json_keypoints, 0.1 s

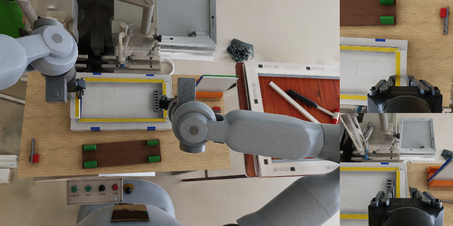R 418 -114 297, 51 3 -86, 4 -100 -1, 36. L 404 179 279, -1 1 -100, -9 100 1, 26. Camera 142 9 1068, 27 -15 -95, 0 -99 16
{"right": {"points": [356.7, -117.2, 400.7, 416.3, -85.9, 297.5, 418.8, -142.0, 297.2]}, "left": {"points": [404.5, 177.8, 398.8, 401.6, 201.9, 279.0, 405.9, 156.4, 278.5]}}

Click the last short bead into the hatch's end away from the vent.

{"right": {"points": [356.6, -117.1, 400.6, 416.4, -85.7, 297.4, 418.8, -142.2, 297.2]}, "left": {"points": [408.5, 174.3, 394.8, 407.1, 185.8, 274.9, 408.7, 165.8, 274.7]}}
